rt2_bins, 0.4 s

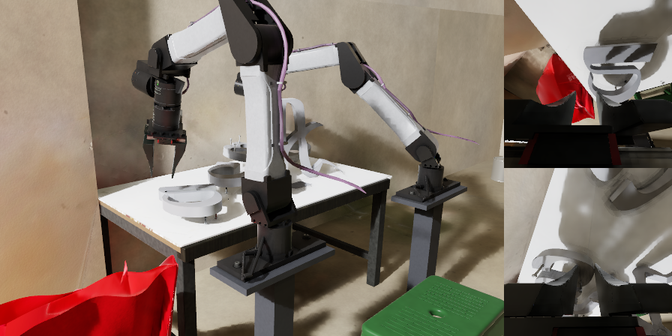R 461 -118 69, 23 -19 -95, -81 -58 -8, 32. L 312 331 110, 23 0 -97, -54 -83 -12, 41. Camera -538 835 378, 71 -65 -26, -67 -74 0

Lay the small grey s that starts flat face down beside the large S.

0 128 128 128 128 129 128 255 128 128 128 128 128 127 137
